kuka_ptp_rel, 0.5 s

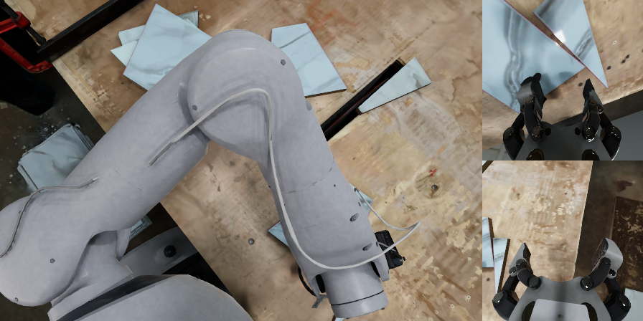R joints -79 -51 111 -126 -38 -5 79, 453 -343 164, 78 21 -59, 28 -96 2, 121. L joints -34 -85 33 -108 -83 42 -10, 308 -57 44, 12 -19 -97, -31 -94 15, 74. Camera 180 129 753, 14 18 -97, 82 -57 2

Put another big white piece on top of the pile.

L: PTP_REL {A1 -0.34, A2 -6.70, A3 9.62, A4 25.85, A5 34.95, A6 -38.24, A7 -32.45}
L: GRIP(61.1)
